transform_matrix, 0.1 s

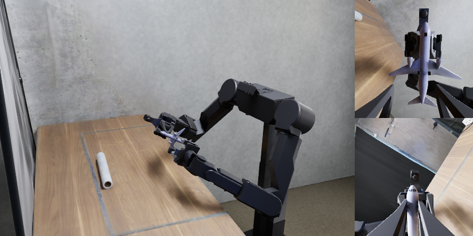R 535 -133 245, 38 93 1, 47 -18 -87, 15. L 496 -75 198, -5 -100 8, -48 10 87, 59. Base. Camera 1169 1185 852, -44 -83 -34, -89 46 0
right matrix: 0.800 0.465 0.379 0.535 -0.333 -0.181 0.925 -0.133 0.499 -0.867 0.010 0.245; gripper: 0.015
left matrix: 0.878 -0.477 -0.049 0.496 -0.004 0.095 -0.995 -0.075 0.479 0.874 0.082 0.198; gripper: 0.059
base: 0.000 0.000 0.000

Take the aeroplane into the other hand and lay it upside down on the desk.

right gripper: 0.000
left matrix: 0.868 -0.495 0.034 0.483 0.048 0.017 -0.999 -0.091 0.494 0.869 0.038 0.197; gripper: 0.046
base: 0.000 0.000 -0.001
